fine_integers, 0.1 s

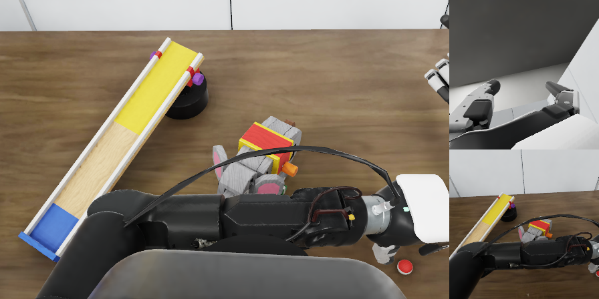R 524 -270 259, 20 60 78, 97 -3 -23, 69, tips -5 95 187, -5 182 181, -14 122 115, -33 124 111, -52 127 109. L 311 -215 56, -7 -3 -100, 19 -98 2, 38, tips 10 113 182, 8 170 177, 17 123 114, 36 124 110, 55 127 108. Camera -5 -6 864, 52 5 -85, 0 -100 -6
52448,-26991,25901,-6787,-3168,-14563,6896,-541,9451,18726,-458,18218,18149,-1414,12224,11471,-3330,12412,11127,-5215,12742,10883,31082,-21543,5634,30999,2933,-1196,3802,956,11277,18186,769,16999,17745,1716,12343,11434,3559,12391,11032,5488,12714,10752

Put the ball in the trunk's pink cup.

52449,-26990,25893,-6794,-3170,-14538,7594,-543,9505,18723,-459,18187,18148,-1414,12224,11471,-3330,12412,11127,-5215,12742,10883,31110,-21884,4721,30926,2926,-1217,4642,955,11364,18160,767,16928,17728,1715,12343,11428,3558,12391,11025,5488,12714,10752
